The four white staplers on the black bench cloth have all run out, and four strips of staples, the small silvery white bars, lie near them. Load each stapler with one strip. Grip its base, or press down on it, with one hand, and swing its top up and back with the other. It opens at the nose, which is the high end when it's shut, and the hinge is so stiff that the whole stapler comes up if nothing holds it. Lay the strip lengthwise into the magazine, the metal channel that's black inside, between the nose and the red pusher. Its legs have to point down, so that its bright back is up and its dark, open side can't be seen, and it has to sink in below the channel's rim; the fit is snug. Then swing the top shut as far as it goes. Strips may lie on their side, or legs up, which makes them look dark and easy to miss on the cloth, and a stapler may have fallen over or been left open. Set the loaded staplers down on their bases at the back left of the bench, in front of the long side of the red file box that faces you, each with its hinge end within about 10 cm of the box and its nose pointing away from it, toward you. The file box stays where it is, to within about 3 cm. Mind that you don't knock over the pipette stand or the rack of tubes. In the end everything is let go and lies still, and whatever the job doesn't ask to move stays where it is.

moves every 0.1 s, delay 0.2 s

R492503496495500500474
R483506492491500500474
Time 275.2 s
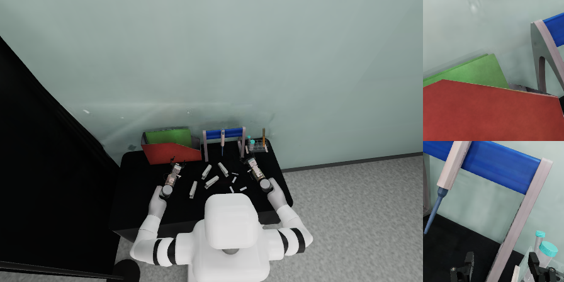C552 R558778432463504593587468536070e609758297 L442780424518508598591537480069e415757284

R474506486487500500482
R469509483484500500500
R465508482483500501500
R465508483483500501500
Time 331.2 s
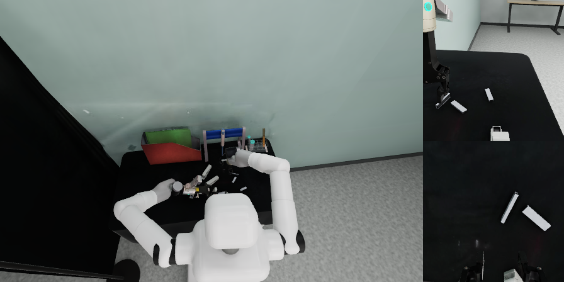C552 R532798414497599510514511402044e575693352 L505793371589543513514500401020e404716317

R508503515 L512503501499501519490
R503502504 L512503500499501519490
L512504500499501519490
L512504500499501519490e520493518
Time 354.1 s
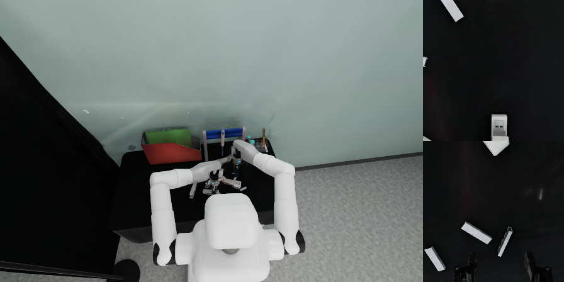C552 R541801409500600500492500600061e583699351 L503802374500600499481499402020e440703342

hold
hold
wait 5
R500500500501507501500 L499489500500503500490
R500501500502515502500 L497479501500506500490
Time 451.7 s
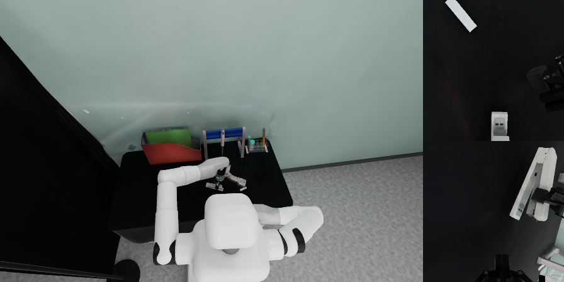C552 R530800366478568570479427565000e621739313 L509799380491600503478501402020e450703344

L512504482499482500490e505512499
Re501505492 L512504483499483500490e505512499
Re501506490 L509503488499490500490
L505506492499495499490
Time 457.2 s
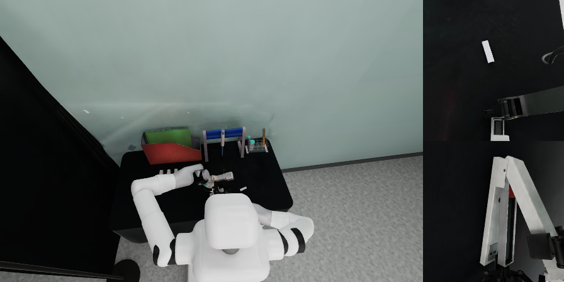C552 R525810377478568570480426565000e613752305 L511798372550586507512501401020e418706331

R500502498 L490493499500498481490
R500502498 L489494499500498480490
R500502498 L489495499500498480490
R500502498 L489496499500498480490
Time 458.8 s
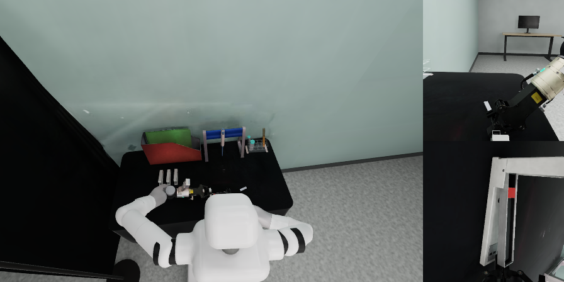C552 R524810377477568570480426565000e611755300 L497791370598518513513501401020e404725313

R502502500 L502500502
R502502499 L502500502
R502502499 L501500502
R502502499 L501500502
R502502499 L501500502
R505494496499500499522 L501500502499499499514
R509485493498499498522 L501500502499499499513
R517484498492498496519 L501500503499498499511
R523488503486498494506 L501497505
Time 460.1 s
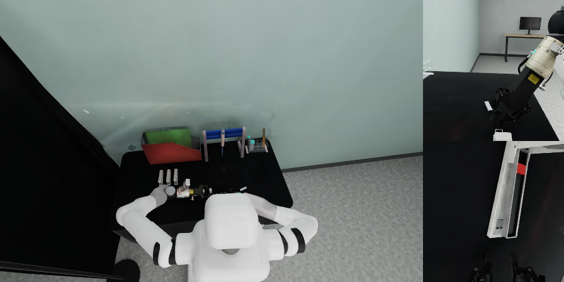C552 R534807374482586547470450581022e616747309 L498792370598517513514500401032e404725313

R526492517486498493500
R527492518487498493500
R516493514493499496500e501481520
R514494513494499497500e501479520
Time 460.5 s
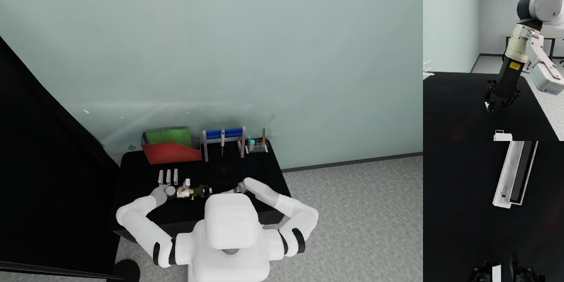C552 R543806377490597524463474589022e616741317 L498792370598517514514500401032e404725313

R518497509492498494500
R519496512493499494500
R509497509496499497500
R508497508497499498500
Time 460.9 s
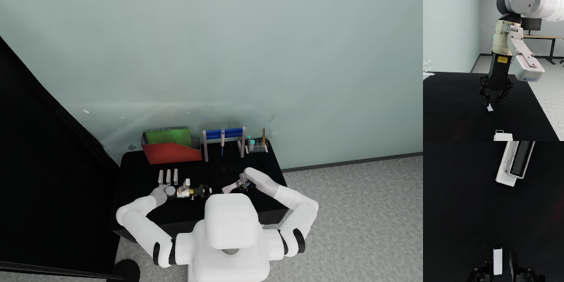C552 R548806380494599512461487591022e616734324 L498792370598517514514500401032e404725313

R508498505496498498500e499484513
R510497507496498497500e499482514
R512497509497498496500
R510497508496499496500
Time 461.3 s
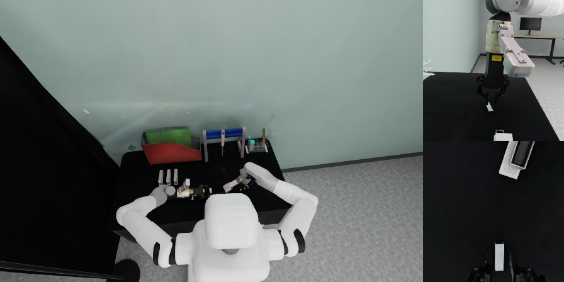C552 R551806381496600505459494591022e615729329 L498792370598517514514500401032e404725313

R507498505496499497500e496486511
R505497506
R503498505
R500499503
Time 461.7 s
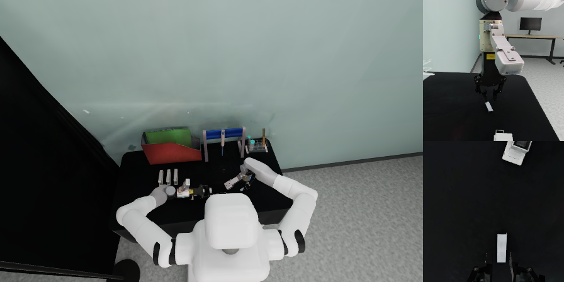C552 R554805382500600499459501591022e614725332 L498792370598517514514500401032e404725313

R500499502
R500498502
R500498502
R499499502
hold
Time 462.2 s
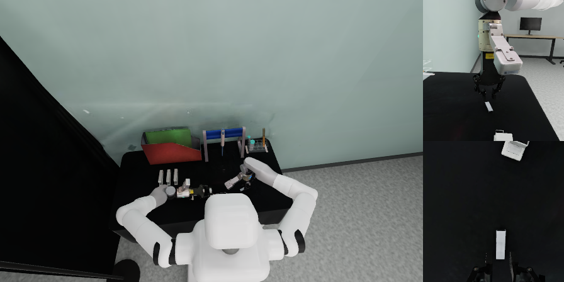C552 R554805383500600500459500591022e613724333 L498792370598517514514500401032e404725313

hold
hold
hold
R500510499
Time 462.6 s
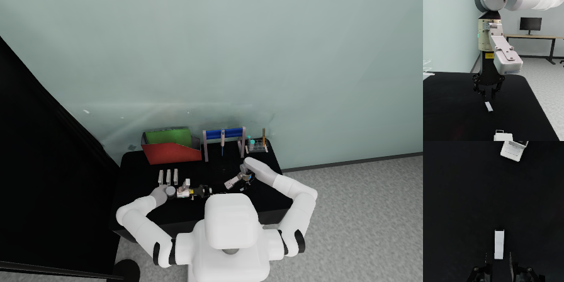C552 R554805383500600500458500591022e613725333 L498792370598517514514500401032e404725313

R501519499
R501515498
R501514498e499491505
R500514500e499489507
R504510501
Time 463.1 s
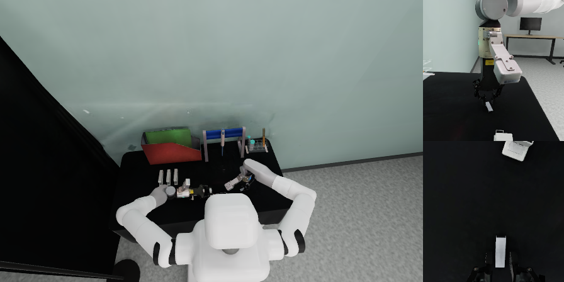C552 R553811382499600500458500591022e612726333 L498792370598517514514500401032e404725313

R501504500
R500501500
R500500500500500500487
R500500500500500500487
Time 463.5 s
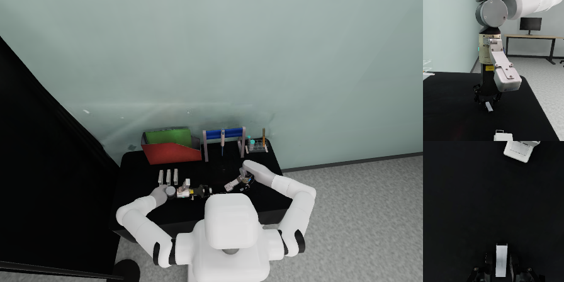C552 R554813382500600500458500591022e612724334 L498792370598517514514500401032e404725313

R500500500500500500491
hold
hold
hold
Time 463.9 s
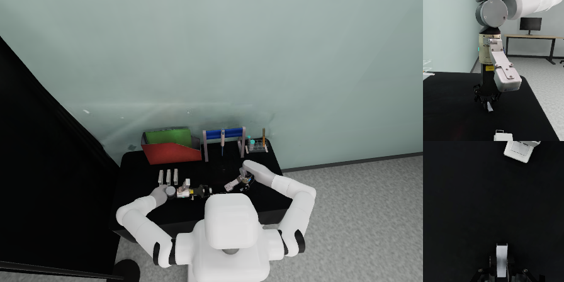C552 R554814382500600500458500591012e612723334 L498792370598517514514500401032e404725313

R500489500
R500478500
R500482502e505483503
R500492503e502487503
R504499501
R502500500
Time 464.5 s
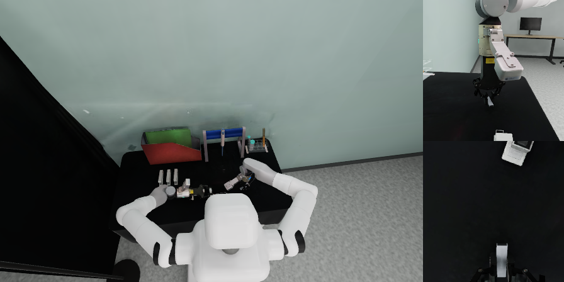C552 R553808382500600500458500591012e613720335 L498792370598517514514500401032e404725313

hold
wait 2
R497498499500493500500
R493496499499485500500
R490496499499481500500
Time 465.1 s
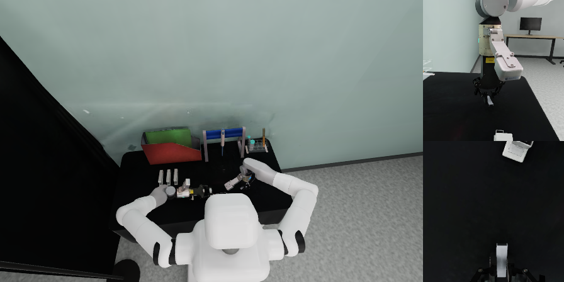C552 R554808382500600500455500589012e613718336 L498792370598517514514500401032e404725313

R489496499499481499500e491483512
R490497498499481499500e490480513
R492496501500480499500
R491498500499481499500
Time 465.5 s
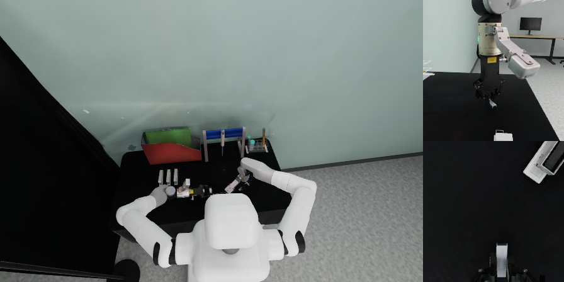C552 R549806381501600498432502574012e610715338 L498792370598517514514500401032e404725313

R490498499499481499500
R490498498499481499500e487484511
R490498498499481499500e486480512
R492497501499480499500
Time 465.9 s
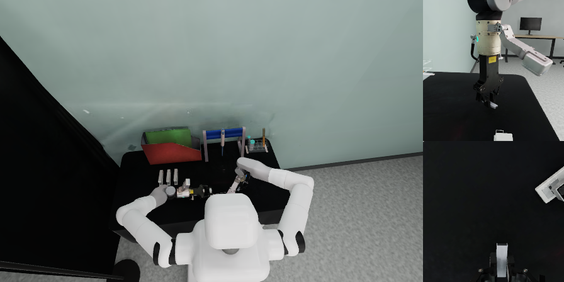C552 R545806380501600496415503553012e606711342 L498792370598517514514500401032e404725313

R491497500499480499500
R490498500499481499500
R489498499499481500500e485486509
R490498499499481500500e484483509
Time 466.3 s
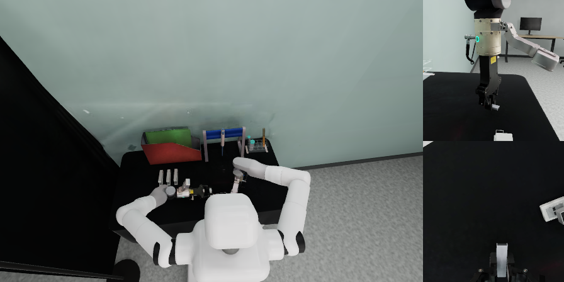C552 R542805379504600495404505526012e601706345 L498792370598517514514500401032e404725313

R492497500499480498500
R491498500499480498500
R489498499499481499500
R489498498499481500500
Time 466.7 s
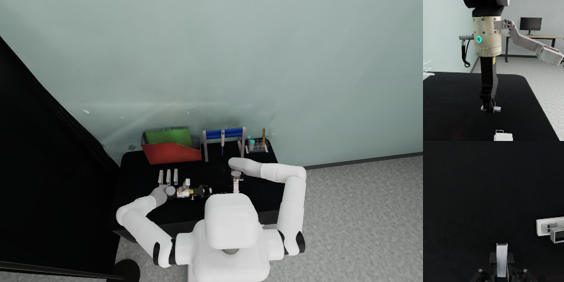C552 R538804378506600495400506498012e596702348 L498792370598517514514500401032e404725313

R489498499499481500500e486490505
R490498499499481500500e485490505
R491497500500481499500
R491498499499481499500
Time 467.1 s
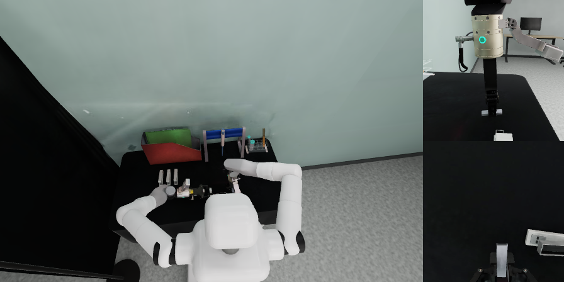C552 R534803377507600495404505471012e591700349 L498792370598517514514500401032e404725313

R489499498499480499500
R489498499499481499500
R487498497498481500500
R488499497498481500500
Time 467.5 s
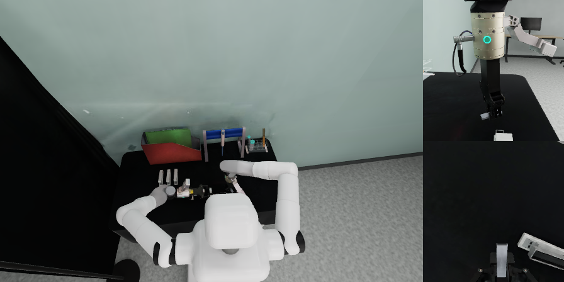C552 R531803377510599496416507446012e587699351 L498792370598517514514500401032e404725313

R488499497498481500500
R487499497498481500500
R487499497498481500500e488498503
R487499496498481500500e484488503
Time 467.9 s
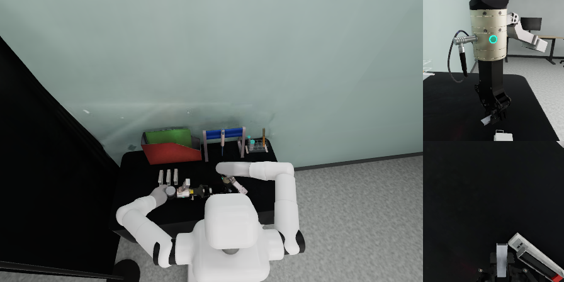C552 R527802376512599497434506425012e583700351 L498792370598517514514500401032e404725313

R490497499499481499500
R491497499500481499500
R491498499500481499500
R490498497499480499500e480483501
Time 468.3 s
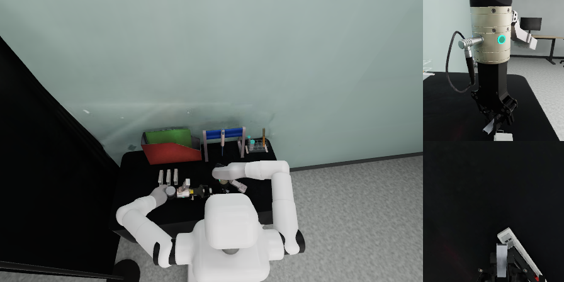C552 R522801375512599498457504410012e577696352 L498792370598517514514500401032e404725313

R490498497498480499500e476478500
R492498500499480498500
R492499500500481498500
R491499500500482499500
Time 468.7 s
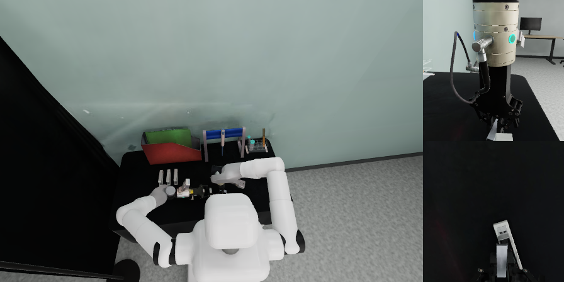C552 R518801374513599499484501401012e569690352 L498792370598517514514500401032e404725313

R492499499499483499500
R495500500500488499500
R497503501500494500500
R499506500500496500500
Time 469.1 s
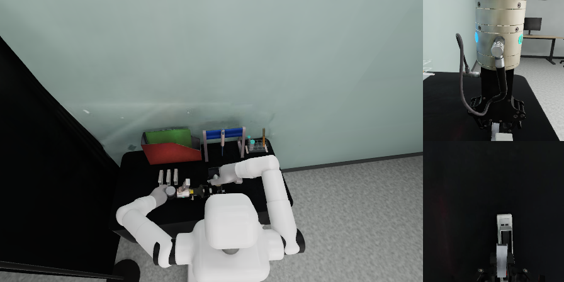C552 R514801373514599502507501400012e563686351 L498792370598517514514500401032e404725313

R499508500500496499500e503512502
R499508498500496499500e505514503
R497505497
R499501498
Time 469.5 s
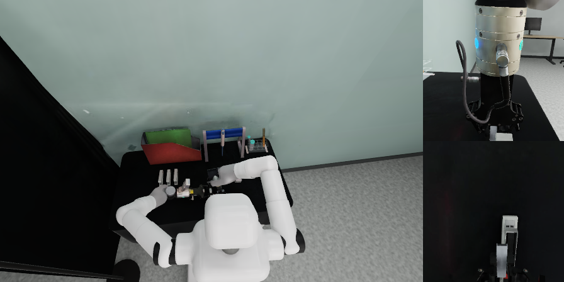C552 R514803374514599503513501401012e562688351 L498792370598517514514500401032e404725313

hold
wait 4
R500495495
R500489491500502500500
R499494493
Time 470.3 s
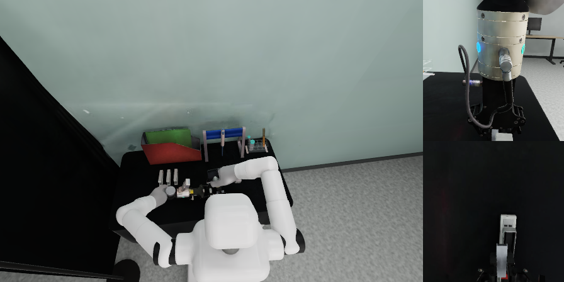C552 R514803372514599503513501401012e564689351 L498792370598517514514500401032e404725313

R500502498
R501507499
R502507499
R501505500
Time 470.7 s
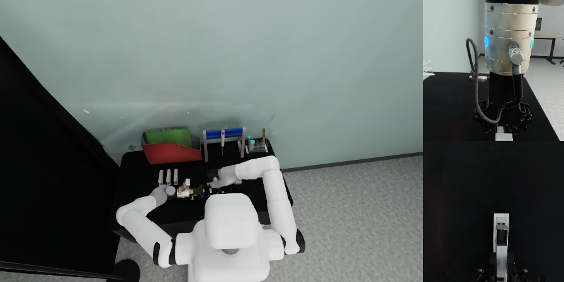C552 R514802371514599502511501401012e565689351 L498792370598517514514500401032e404725313

R501502500
hold
hold
R501502501
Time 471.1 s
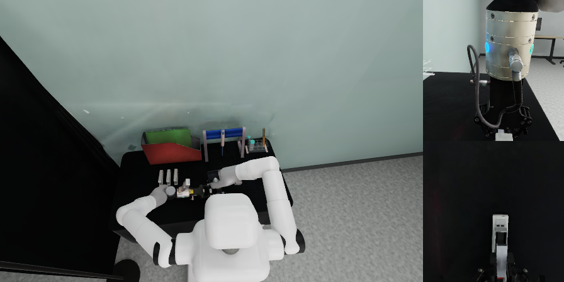C552 R514803371514599502511501401012e565690351 L498792370598517514514500401032e404725313

R501503501
R501506501
R501508500
R501506499
R500504499
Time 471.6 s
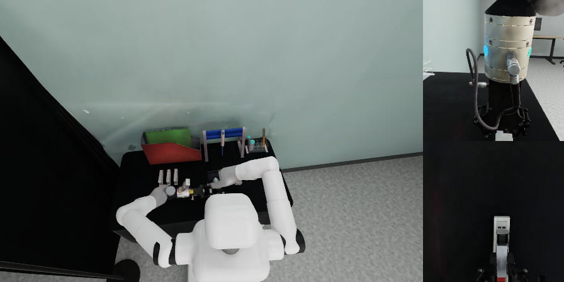C552 R515805371514599502511501401012e565691351 L498792370598517514514500401032e404725313

R500504500
R500503500
hold
hold
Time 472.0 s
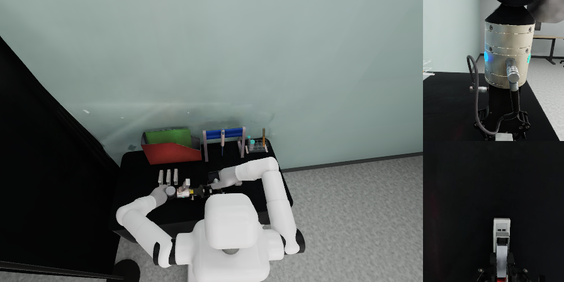C552 R515807371514599502511501401012e565692352 L498792370598517514514500401032e404725313

hold
R500500500500501500507
R500500500500501500507
R500500499500500500505
R500500498
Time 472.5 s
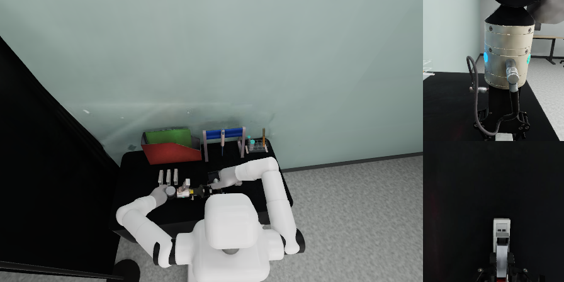C552 R515806371514599503510501401016e564692352 L498792370598517514514500401032e404725313

R499491498
R498483498
R496474500
R495470501
